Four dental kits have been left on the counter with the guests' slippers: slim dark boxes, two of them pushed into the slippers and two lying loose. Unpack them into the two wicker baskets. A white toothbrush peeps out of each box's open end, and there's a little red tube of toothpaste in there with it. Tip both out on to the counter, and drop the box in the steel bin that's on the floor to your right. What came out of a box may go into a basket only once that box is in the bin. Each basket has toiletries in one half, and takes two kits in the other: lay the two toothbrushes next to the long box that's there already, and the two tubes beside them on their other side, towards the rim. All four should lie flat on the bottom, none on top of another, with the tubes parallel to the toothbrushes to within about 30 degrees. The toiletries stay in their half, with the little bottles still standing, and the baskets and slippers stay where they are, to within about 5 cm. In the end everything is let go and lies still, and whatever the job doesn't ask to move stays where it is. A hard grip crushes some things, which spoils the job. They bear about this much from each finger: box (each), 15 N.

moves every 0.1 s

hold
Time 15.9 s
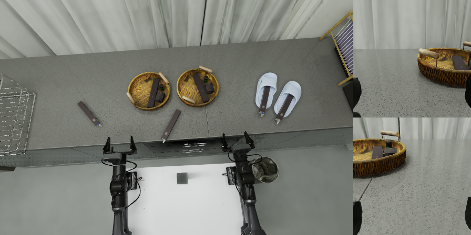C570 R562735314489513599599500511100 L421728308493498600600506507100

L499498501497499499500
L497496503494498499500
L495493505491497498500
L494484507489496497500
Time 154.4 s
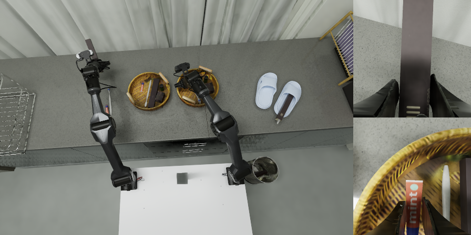C570 R502744389486590541595500532014 L378725412474565571594500535027

R500516501
R500516500
R501517499
R501515499
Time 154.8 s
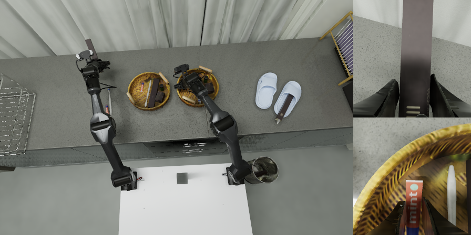C570 R501748390486590542595500532014 L378725412474565571594500535027

R501514499
R501514499
R502515499
R502512499
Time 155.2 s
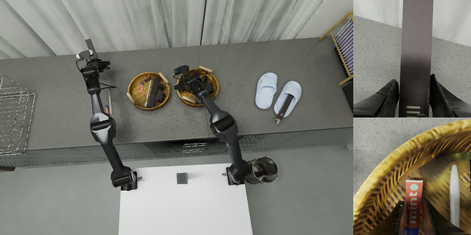C570 R501750390486590542595500532014 L378725412474565571594500535027

R502510498
R502507498
R502506498
R501505498
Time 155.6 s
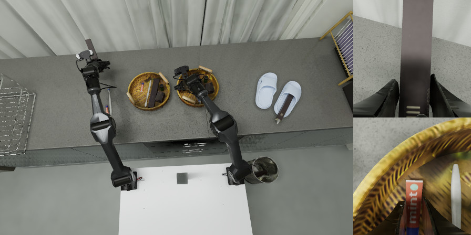C570 R501751390486590542595500532014 L378725412474565571594500535027

R501506498
R502505498
R501504499
R501503500
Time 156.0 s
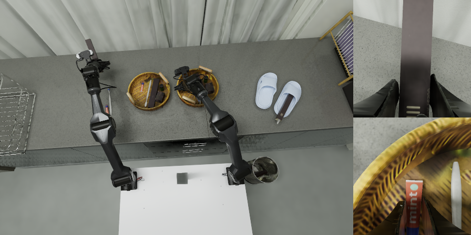C570 R501752389487590541595500532014 L378725412474565571594500535027

hold
hold
hold
hold
R500499500499499500531
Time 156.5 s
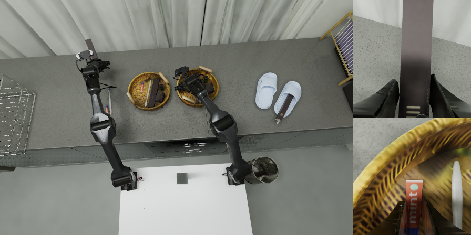C570 R501752389487590541595500532019 L378725412474565571594500535027

R500499500499499500531
R500499499499499500520
hold
hold
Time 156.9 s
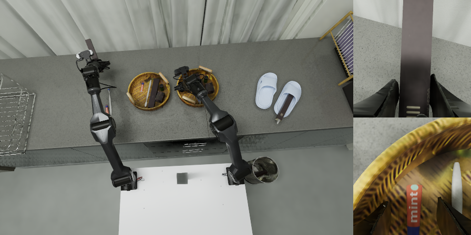C570 R501752389487591540595499532043 L378725412474565571594500535027

hold
hold
R501487500
R501475500
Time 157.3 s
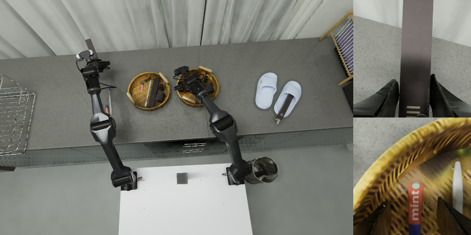C570 R501750389486591540595500533043 L378725412474565571594500535027

R514466502502503500500
R525464503504505501500
R536465505505506501500
R541462507506507502500
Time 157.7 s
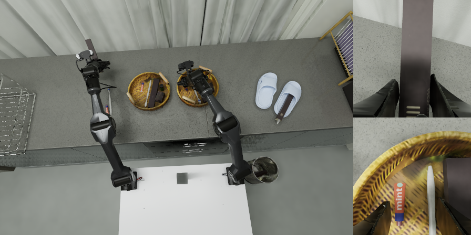C570 R508739391487589544596500528043 L378725412474565571594500535027

R538467506505506501500
R533472505504505501500
R520484502502503501500
R509493501
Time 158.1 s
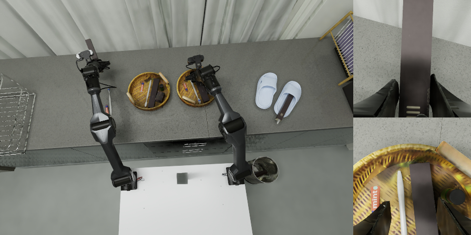C570 R517731393488587548597500523043 L378725412474565571594500535027

R502497500
hold
hold
R506499501
R521499502500503499500
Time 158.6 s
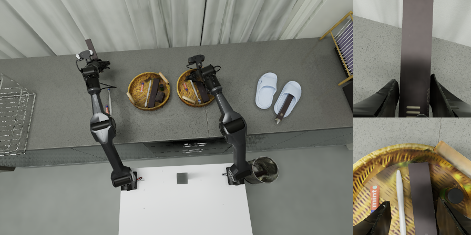C570 R518731393488587548597501523043 L378725412474565571594500535027

R543500503499507499500
R568500503498512498500
R590501500497515498500
R606501493496518498500
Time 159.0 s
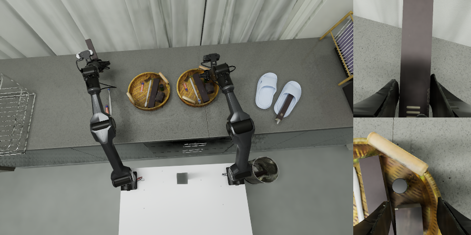C570 R541730393496589546600499510043 L378725412474565571594500535027

R617503482495520498500
R622504469494522499500
R621506456493523500500
R615507444493524501500
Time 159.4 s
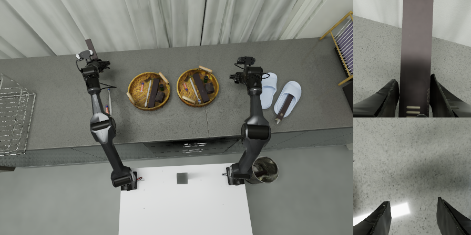C570 R582730384509591539599497484043 L378725412474565571594500535027

R605509434493523502500
R593511427493523503500
R579513425493521504500
R565514426493520504500
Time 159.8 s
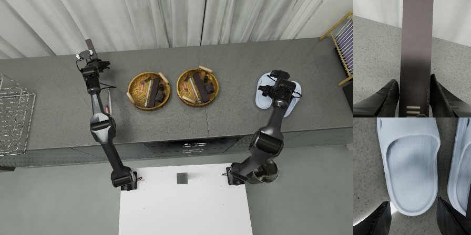C570 R614730360517594531591497458043 L378725412474565571594500535027

R550515432494517505500
R536515441495515505500
R523515454496511505500
R513514470496507505500
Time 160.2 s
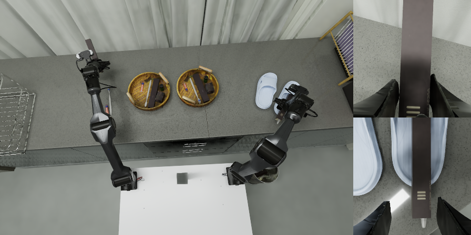C570 R627730342520595525583497444043 L378725412474565571594500535027

R505514485497504505500
R501513495497502504500
R498514498497501504500
R498513499497500504500
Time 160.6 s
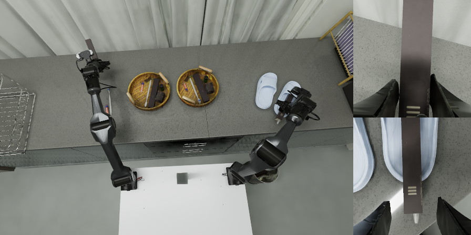C570 R628730340520595525582498443043 L378725412474565571594500535027

R498513499497500504500
R498513499497500504500
R499512499497501504500
R499511499498501503500
R499507499
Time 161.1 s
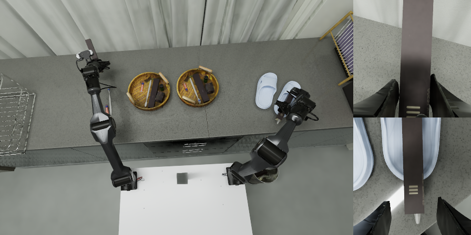C570 R627733340518596523582499443043 L378725412474565571594500535027

R500503500
hold
hold
hold
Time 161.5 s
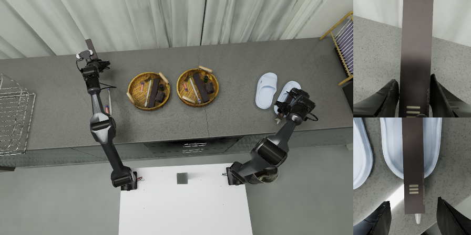C570 R627734339517596522582499443043 L378725412474565571594500535027

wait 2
R505507505499499501500
R509516510
R511521513498499501500
R511521513
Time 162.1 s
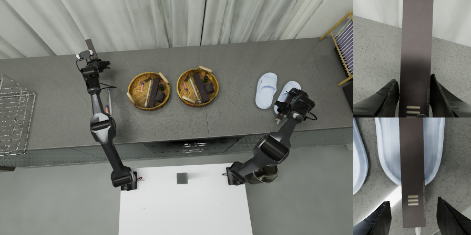C570 R629739342515597520582499442043 L378725412474565571594500535027

R509516512
R506509510501498499500
R504507508
R503506507
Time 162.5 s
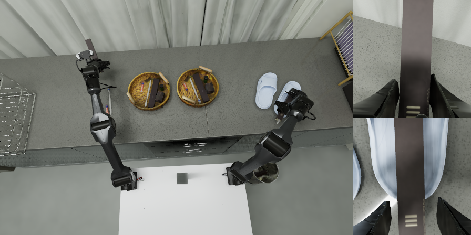C570 R631744344514597519582500442043 L378725412474565571594500535027

R503505507
R502506506
R501506506
R501506505
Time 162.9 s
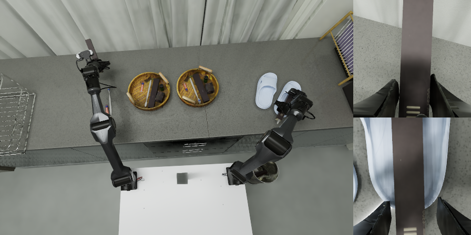C570 R633747345515597520582500442043 L378725412474565571594500535027

R500506505
R499503504
R498501503
R497499502
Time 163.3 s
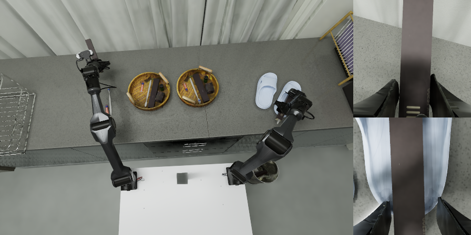C570 R633748346515597520582499442043 L378725412474565571594500535027

R497499502
R497498502
R497498502
R497499502
R497499501
R498499500
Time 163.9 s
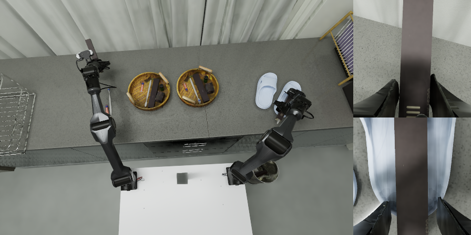C570 R633748346515597520582499443043 L378725412474565571594500535027

hold
hold
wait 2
R500499500500500500495
R500499500500500500495
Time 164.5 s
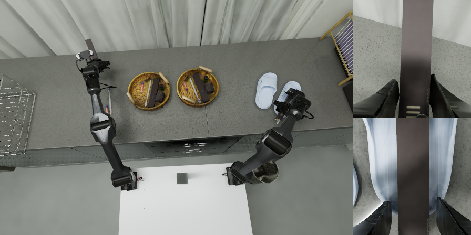C570 R632748346515597521583499444041 L378725412474565571594500535027

R500499500500500500495
R500499499499501500495
R501499499500501500495
R500499500500500500495
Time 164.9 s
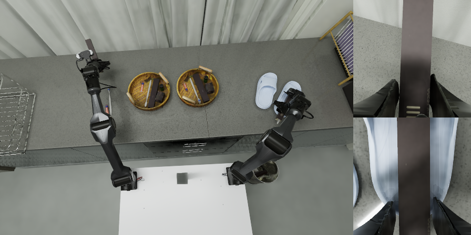C570 R632748346515597521583499444034 L378725412474565571594500535027

R500499500500500500495
R501499499500500500495
R501499499500501500495
R500500500500500500495
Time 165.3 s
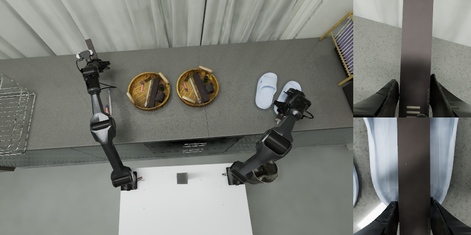C570 R632748346515597520583499444028 L378725412474565571594500535027

R501500500500500500495
R500499500500500500495
R500500500500500500495
R495498492500500500508
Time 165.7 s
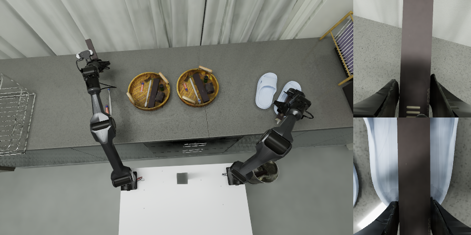C570 R632748346515597520583499444028 L378725412474565571594500535027

R489496484
R484495478
R484494476
R483481477505500496500
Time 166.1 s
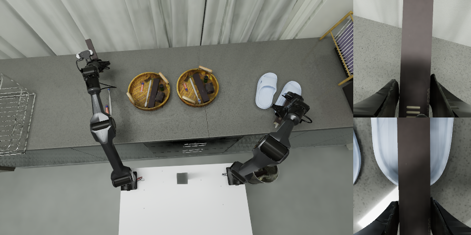C570 R627745339515597521583499444028 L378725412474565571594500535027

R483468479510500493500
R478472497510496493500
R474483515508493495500
R480496520504493497500
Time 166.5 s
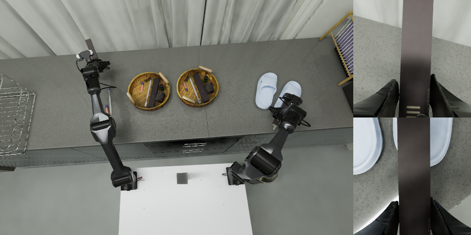C570 R619735337520593530585499448028 L378725412474565571594500535027

R478503526503493499500
R477504529502492499500
R482504526502494499500
R480504528502493499500
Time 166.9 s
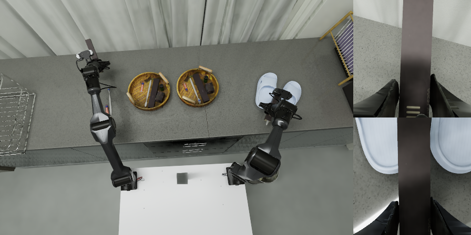C570 R610735343516593533589500455028 L378725412474565571594500535027

R480503531502493499500
R485504528502494498500
R482504530502493498500
R480504533502492498500
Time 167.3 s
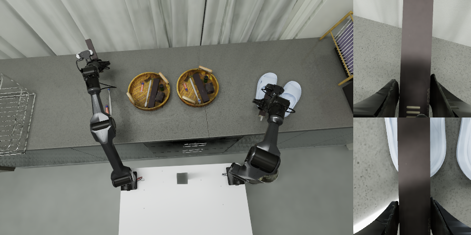C570 R602735350514593535593501463028 L378725412474565571594500535027

R484504529502493498500
R482504531502493498500
R479504533502492498500
R483503529502493498500
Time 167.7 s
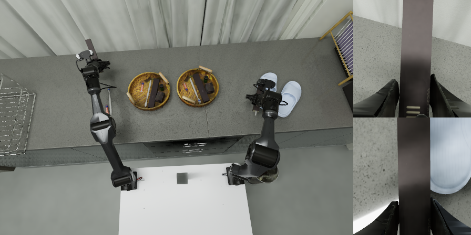C570 R595735358511592537596501471028 L378725412474565571594500535027

R481503530502492499500
R478502533502492499500
R482502528502493498500
R479503529502493498500
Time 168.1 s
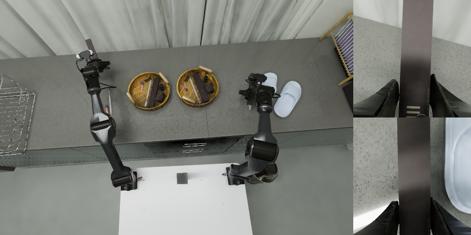C570 R587735365507592539598501480028 L378725412474565571594500535027

R476503531502492498500
R481503527502493499500
R481511527502493499500
R479518528502493499500
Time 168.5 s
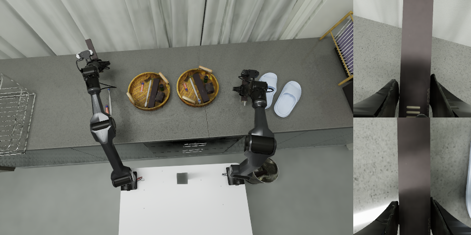C570 R580737372505592539599500487028 L378725412474565571594500535027

R484516524502494499500
R488519521507496498500
R492522518511496497500
R496515514518498497500
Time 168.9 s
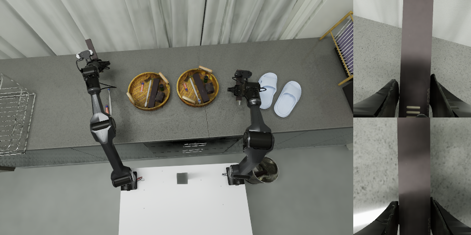C570 R575745376503590543600500492028 L378725412474565571594500535027

R498505511523498496500
R500493509527499496500
R500486510529499496500
R500485512525499496500
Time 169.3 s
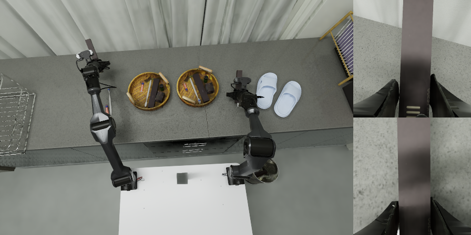C570 R575747375505579561600500492028 L378725412474565571594500535027

R499486513521499497500
R499487514516499498500
R500488515512499498500
R502487522509499499500
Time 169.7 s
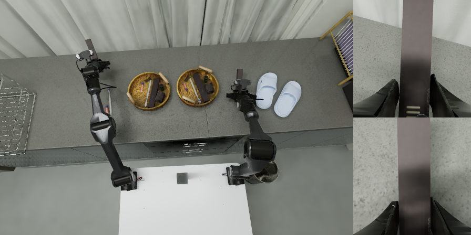C570 R575745377505572569600500493028 L378725412474565571594500535027

R503486528508499499500
R509484539506500499500
R515484545504500499500
R514488536503500499500
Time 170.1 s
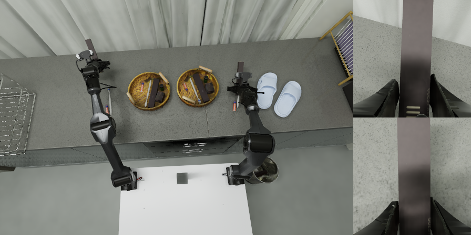C570 R577742387505571571600500494028 L378725412474565571594500535027

R518490535503500499500
R521491536503501499500
R519491531503501499500
R519489534504501499500
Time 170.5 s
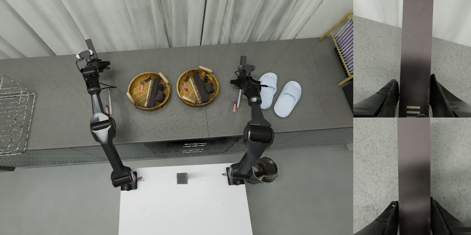C570 R582742396505572569600500493028 L378725412474565571594500535027

R519487539504500499500
R515487534505500499500
R513486536506500499500
R510484540507501499500
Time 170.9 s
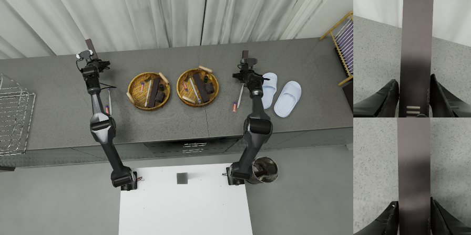C570 R585743407504573568600500494028 L378725412474565571594500535027

R508483535507501498500
R508471536508501498500
R508460540509501498500
R507445539511500498500
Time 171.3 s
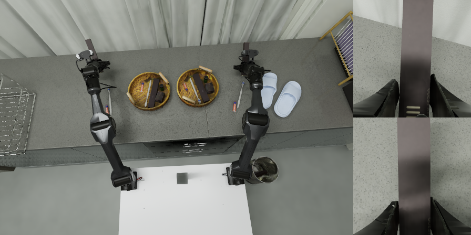C570 R587739418504571570600500494028 L378725412474565571594500535027

R505438533512501498500
R503450520510501498500
R502463511508501498500
R501475506507501499500
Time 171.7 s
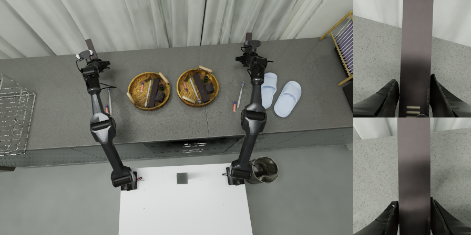C570 R588731424505569572600500493028 L378725412474565571594500535027

R501478505507500499500
R501477505508500498500
R501475505508500498500
R501476505508500498500
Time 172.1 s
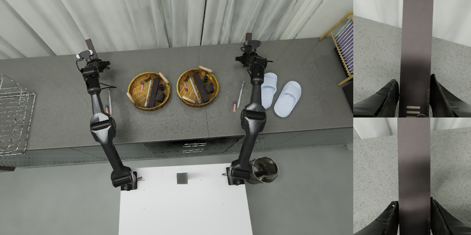C570 R588731425505569572600500493028 L378725412474565571594500535027

R500479503507500499500
R500485502505500499500
R500493501
hold
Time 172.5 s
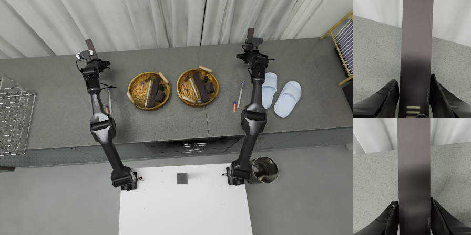C570 R588725426506564577600500493028 L378725412474565571594500535027

R500504500
R500504500
R500503500
R500503500
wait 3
R502501500
R508500498500502500500
R518499496501504500500
